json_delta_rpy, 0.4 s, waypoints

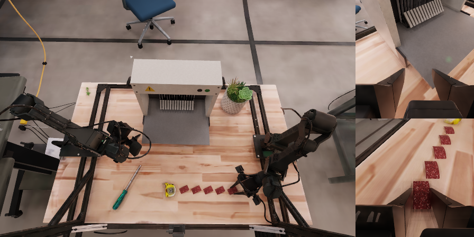R -213 -268 18, -31 70 -65, 91 41 1, 25. L 26 205 136, 58 -50 -65, -65 -76 0, 42. Camera -257 7 932, 41 0 -91, 1 -100 1

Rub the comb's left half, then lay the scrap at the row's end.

{"right": {"position": {"x": 0.4, "y": 0.1, "z": -8.9}, "rotation": {"roll": 0.0, "pitch": 0.1, "yaw": 0.4}, "grip": 0.53}, "left": {"position": {"x": 0.1, "y": 0.3, "z": -0.2}, "rotation": {"roll": 0.1, "pitch": 0.0, "yaw": 0.1}, "grip": 0.54}}
